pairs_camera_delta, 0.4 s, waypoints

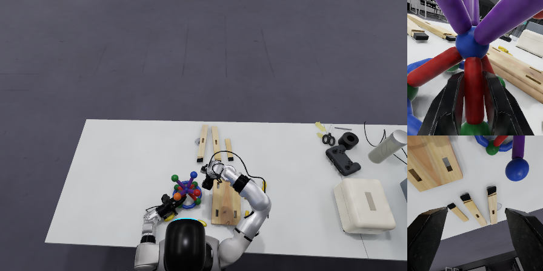R 29 161 1049, -8 24 97, -93 -37 1, 55. L -95 287 1159, 82 -49 31, 55 47 -69, 17. Camera 1184, 0 -54 -84

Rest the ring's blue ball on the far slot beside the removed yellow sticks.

R: position x=-71 y=+12 z=+39 rotation rx=+5.2 ry=+9.9 rz=+8.6 grip=+1 | L: position x=+0 y=+0 z=+0 rotation rx=+0.0 ry=-0.1 rz=+0.0 grip=-17
